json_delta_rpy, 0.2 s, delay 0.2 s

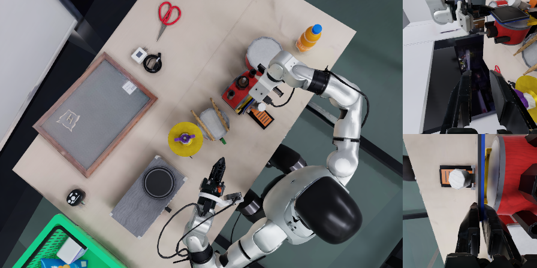R 312 -160 155, -6 22 -97, 99 10 -4, 6. L 231 104 287, 47 -85 -25, -5 26 -96, 20. Camera 257 149 1194, 7 -6 -100, -66 -75 0

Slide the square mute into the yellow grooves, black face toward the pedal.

{"right": {"position": {"x": 0.0, "y": 0.4, "z": -0.1}, "grip": 0.00}}
